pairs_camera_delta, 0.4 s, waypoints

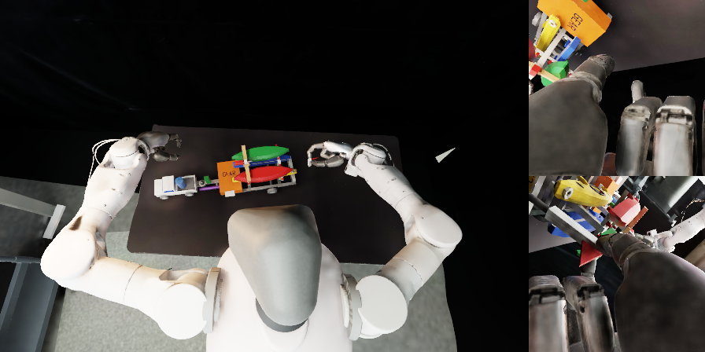R 181 -63 1062, -80 44 41, 25 86 -44, 9, tips -39 -88 189, -36 -106 193, -20 -80 98, 0 -81 92, 18 -88 81. L -330 -96 1029, 34 31 89, -8 -93 36, 33, tips -43 76 191, -41 121 197, -16 79 100, 3 80 94, 21 85 83. Camera 1156, 0 -34 -94

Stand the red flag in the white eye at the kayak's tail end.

R: position x=-54 y=+10 z=-15 rotation rx=-1.9 ry=-8.1 rz=+0.6 grip=-9 | L: position x=+0 y=+0 z=+0 rotation rx=+0.0 ry=+0.1 rz=-0.1 grip=+3 index index_x=+0 index_y=+0 index_z=+0 middle middle_x=+0 middle_y=+0 middle_z=+0
